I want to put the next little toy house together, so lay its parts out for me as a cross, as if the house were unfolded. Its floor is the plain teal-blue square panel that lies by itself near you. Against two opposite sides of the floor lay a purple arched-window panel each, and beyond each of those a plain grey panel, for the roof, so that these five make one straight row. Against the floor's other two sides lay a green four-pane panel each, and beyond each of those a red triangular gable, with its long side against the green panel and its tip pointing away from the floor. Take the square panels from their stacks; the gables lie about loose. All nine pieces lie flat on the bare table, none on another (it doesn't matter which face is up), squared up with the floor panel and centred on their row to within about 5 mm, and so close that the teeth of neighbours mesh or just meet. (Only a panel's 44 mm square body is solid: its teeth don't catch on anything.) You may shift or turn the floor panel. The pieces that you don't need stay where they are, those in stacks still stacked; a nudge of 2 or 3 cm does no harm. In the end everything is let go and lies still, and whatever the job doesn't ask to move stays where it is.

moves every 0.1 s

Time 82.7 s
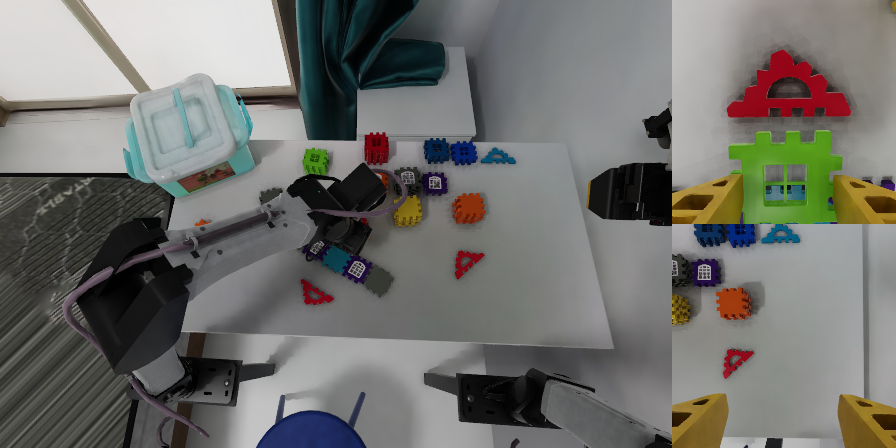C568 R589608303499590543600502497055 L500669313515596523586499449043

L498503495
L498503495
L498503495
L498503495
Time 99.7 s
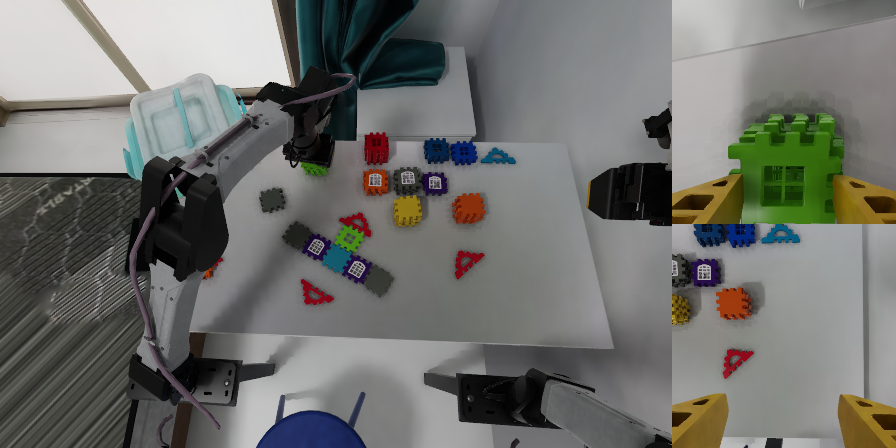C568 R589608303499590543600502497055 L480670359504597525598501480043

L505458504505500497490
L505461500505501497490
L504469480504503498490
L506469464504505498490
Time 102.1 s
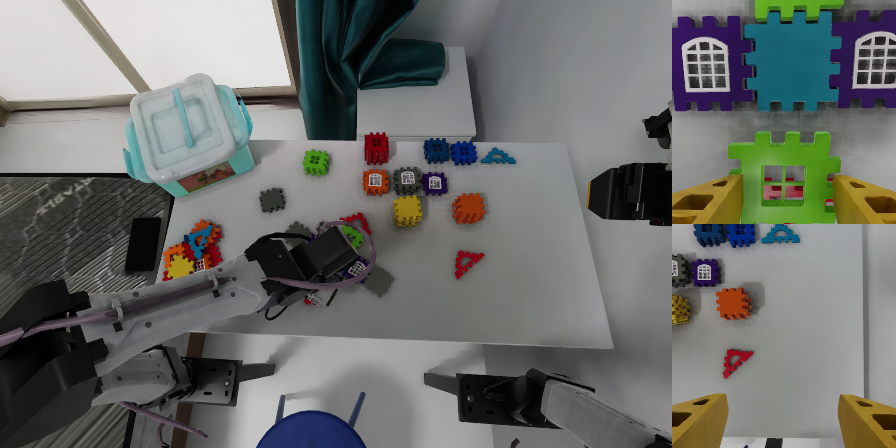C568 R589608303499590543600502497055 L486671289513597522586500450043

L500498500
L500498501
L500498500
L501497500
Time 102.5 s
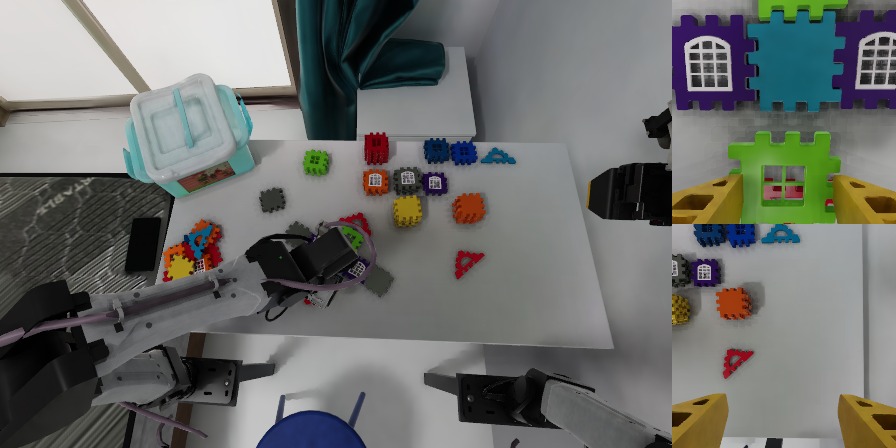C568 R589608303499590543600502497055 L486671289513596523587501450043

L501497500
L501497500
L501497501
L501497500
L501498500
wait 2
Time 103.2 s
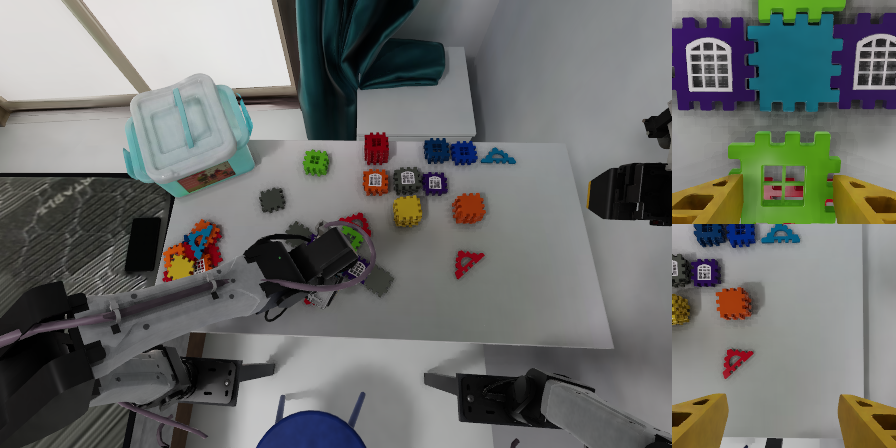C568 R589608303499590543600502497055 L486670289513596523587500450043

hold
L502505501
L504510502
L504514502
L499515499
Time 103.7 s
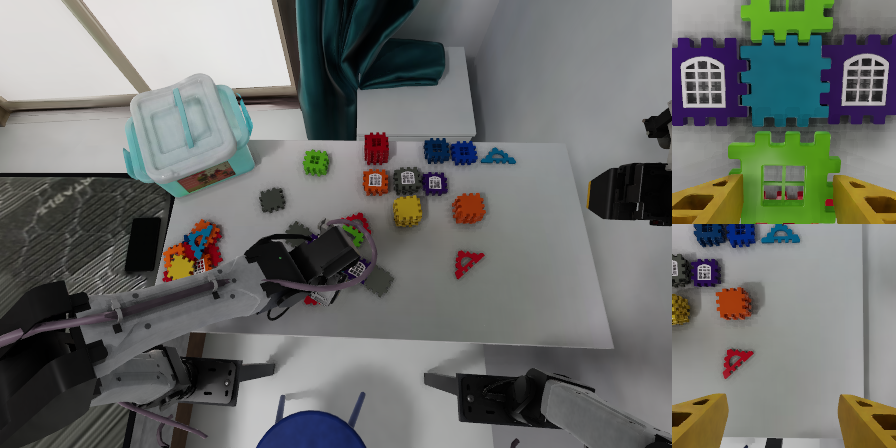C568 R589608303499590543600502497055 L488670291516595525587498450043

L497518498497500503490
L498518498498500503490
L499519499498499503490
L499520499497499503490
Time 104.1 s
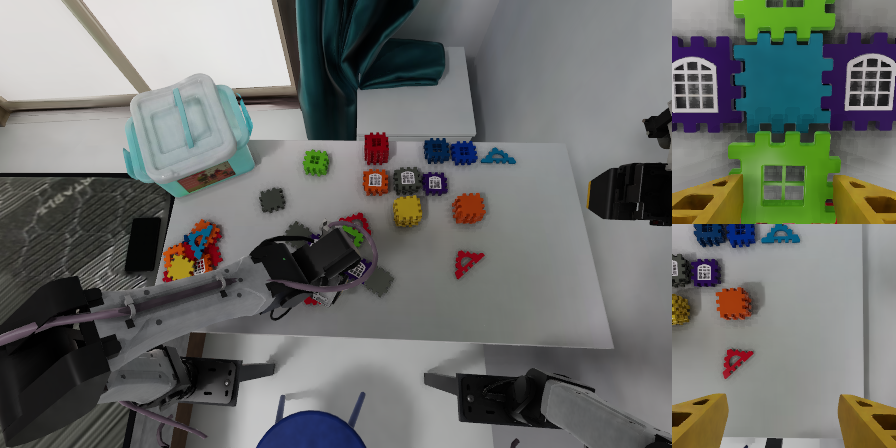C568 R589608303499590543600502497055 L488673291516595525587498450043

L499519499497499503490
L498517499498500503490
L497514498498500503490
L496512497498500503490
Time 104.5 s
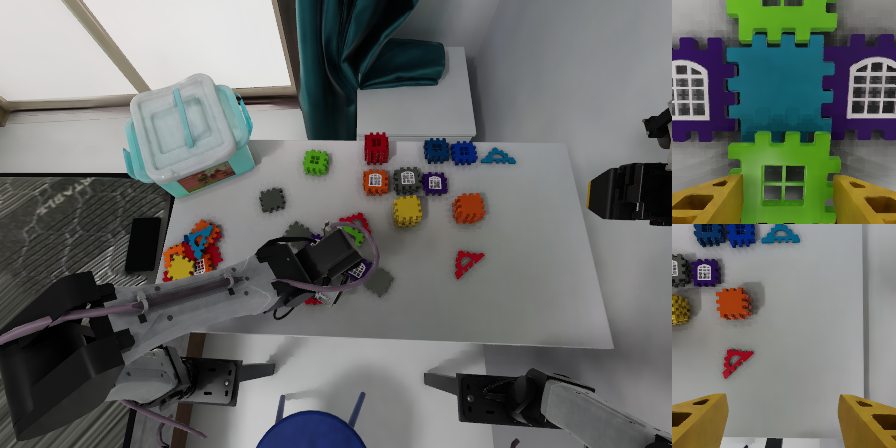C568 R589608303499590543600502497055 L489675291516595525587498450043

L496511497498500503490
L496511498498500503490
L496510498498500503490
L497509498498500503490
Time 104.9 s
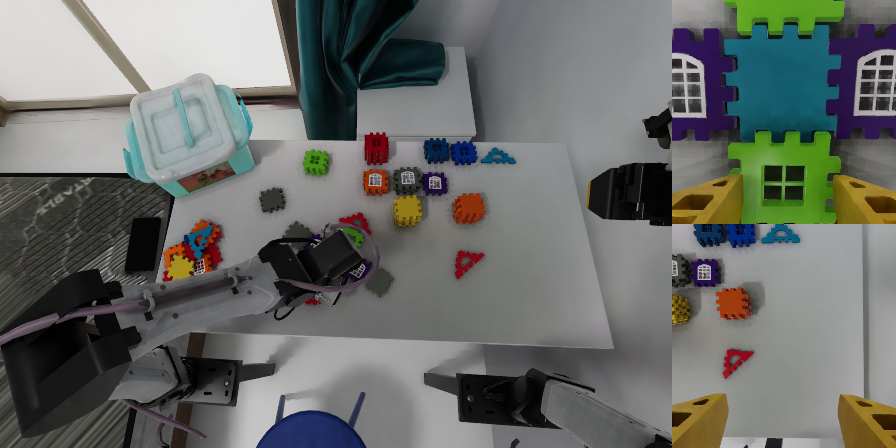C568 R589608303499590543600502497055 L489676291515596525587499450043

L498505499
L499502500
hold
hold
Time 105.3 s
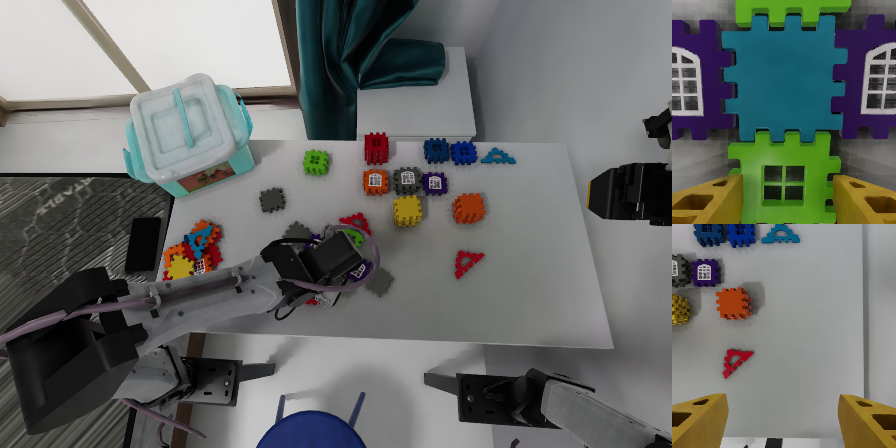C568 R589608303499590543600502497055 L488678291514596524587500450043

L500500500500500500519
L500500500500500500519
L500500500500500500513
hold
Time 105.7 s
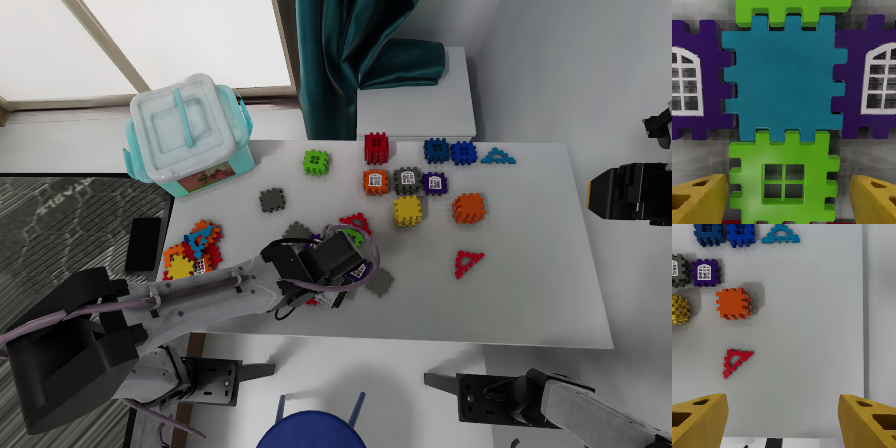C568 R589608303499590543600502497055 L488678291514596524587500450060

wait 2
L504489503501500498500
L508477505502500496500
L508466505503500495500
L512453508504500493500
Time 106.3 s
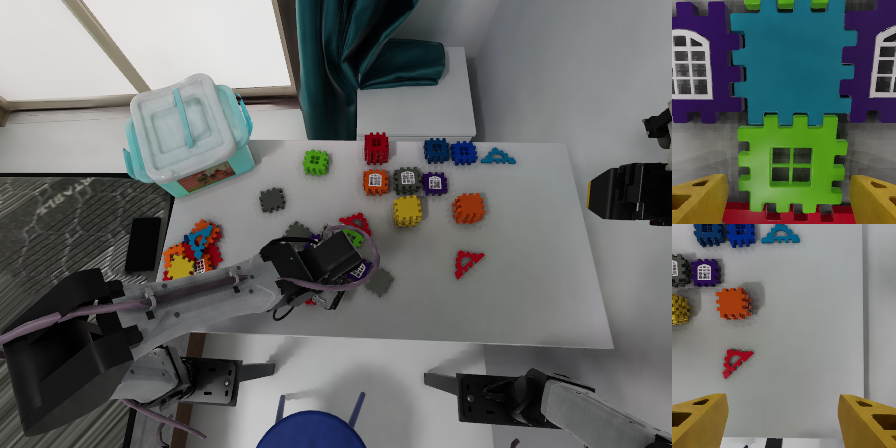C568 R589608303499590543600502497055 L486675290511597522587502450060

L506442510505498493500
L499439510505497493500
L481436514505495494500
L467433519506492494500
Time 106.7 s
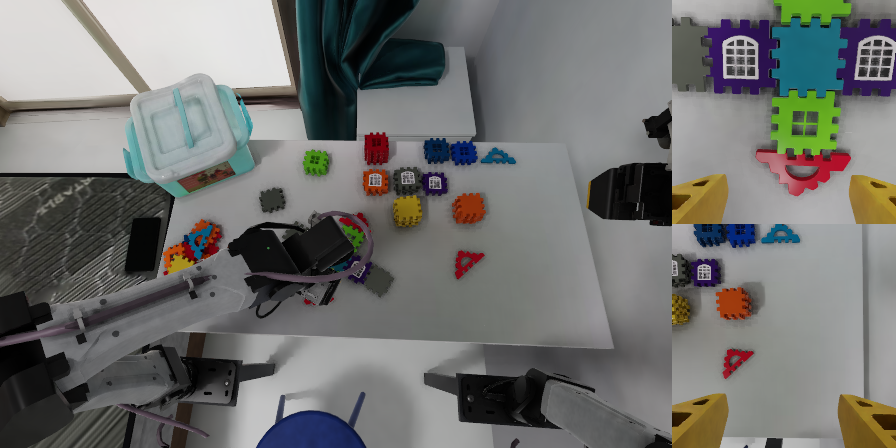C568 R589608303499590543600502497055 L481660290510597522589502454060

L454428523508491494500
L450425524510492494500
L447422525511492494500
L446422525511493494500
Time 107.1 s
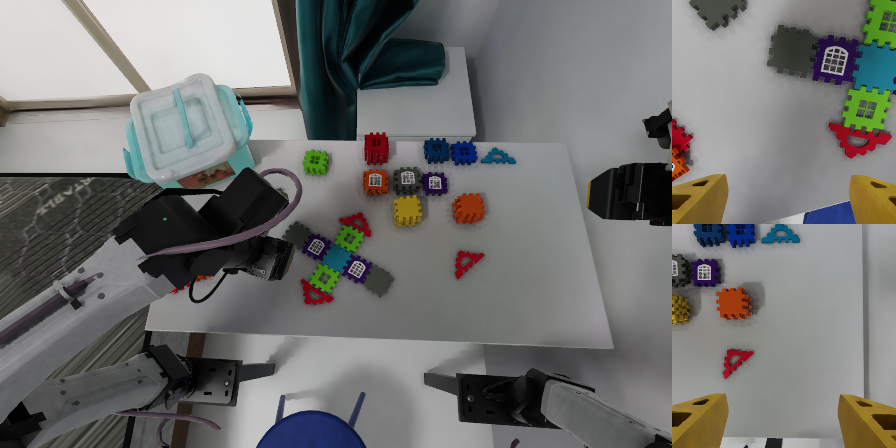C568 R589608303499590543600502497055 L461639296508596528595502469060

L445424524511494495500
L445427523511495495500
L445433521511496496500
L445438519511496496500
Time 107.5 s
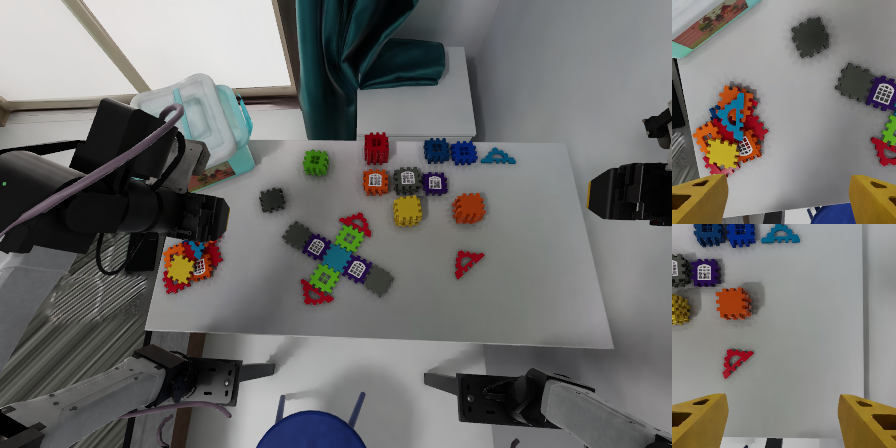C568 R589608303499590543600502497055 L440619304504593536599502485060

L446448517511497497500
L447456517510498497500
L455471515507500498500
L464480513507502499500
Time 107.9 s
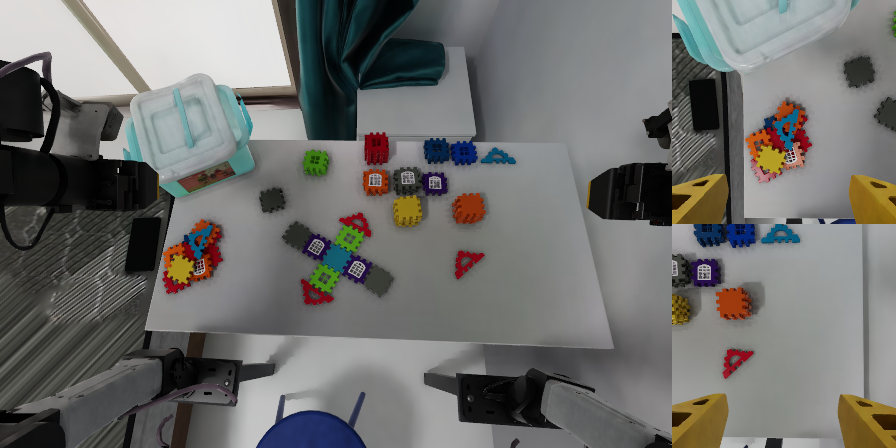C568 R589608303499590543600502497055 L421608309500590543600501497060

L480486508506504499500
L491487505506505499500
L499487505506505498500
L502487504506505498500
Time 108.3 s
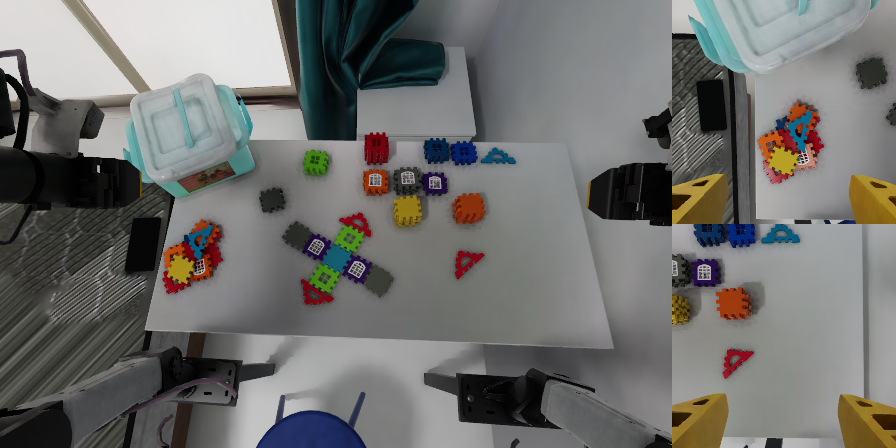C568 R589608303499590543600502497055 L415608310501590543600501497060

L503487505506504499500
L503487504506503499500
L503487504506503499500
L503487504505503499500
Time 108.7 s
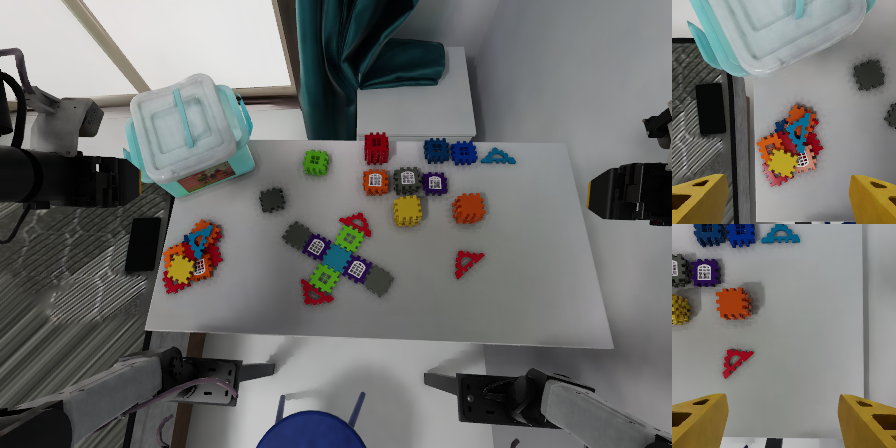C568 R589608303499590543600502497055 L415607311502590544600500495060

L502489503504502499500
L501493501503501499500
hold
hold
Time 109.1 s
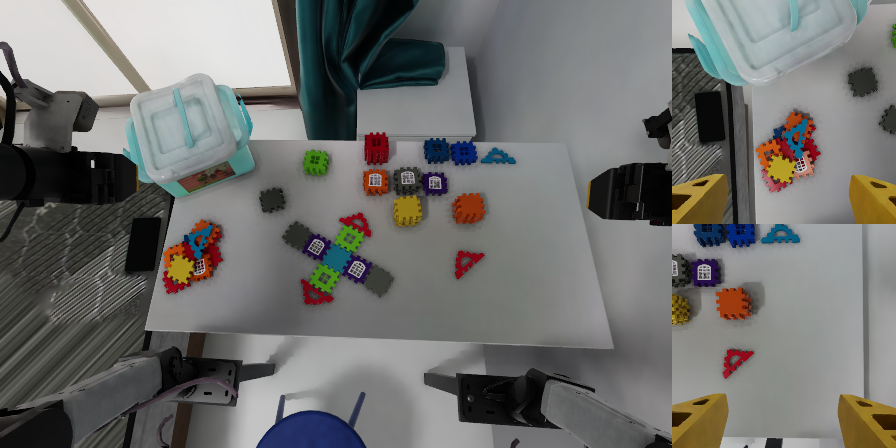C568 R589608303499590543600502497055 L415605311503588547600500494060

hold
hold
hold
hold
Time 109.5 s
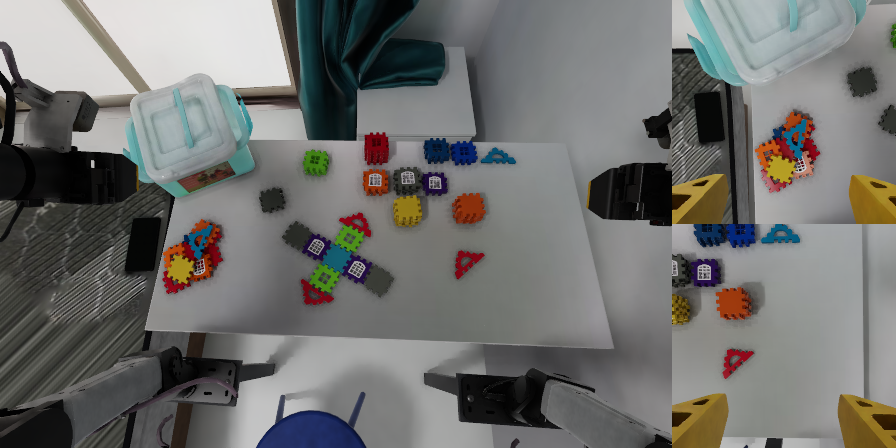C568 R589608303499590543600502497055 L416605311504588547600499493060

hold
hold
hold
hold
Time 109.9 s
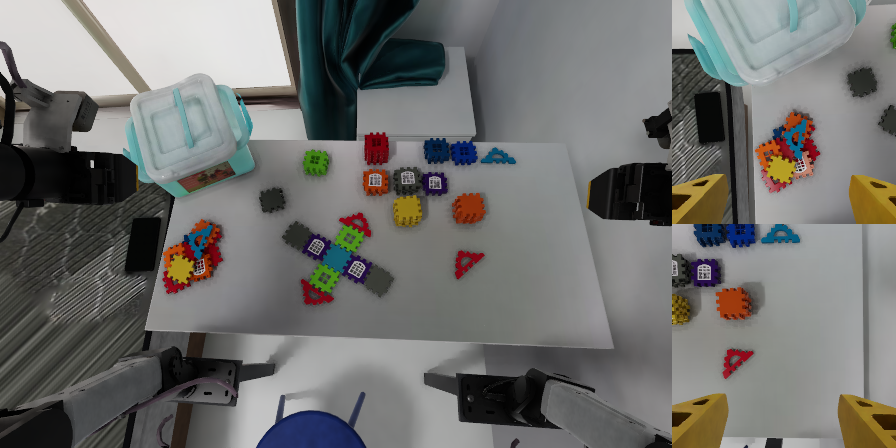C568 R589608303499590543600502497055 L416605311504588547600499493060

hold
hold
hold
hold
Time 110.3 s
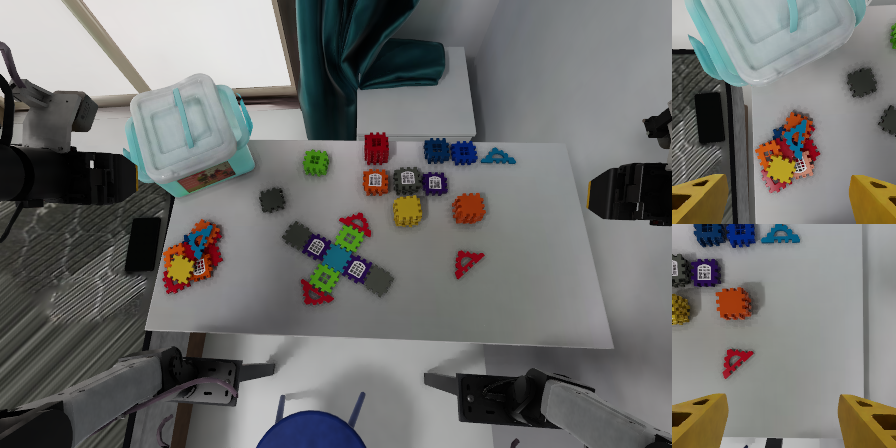C568 R589608303499590543600502497055 L416605311504588547600500493060

done
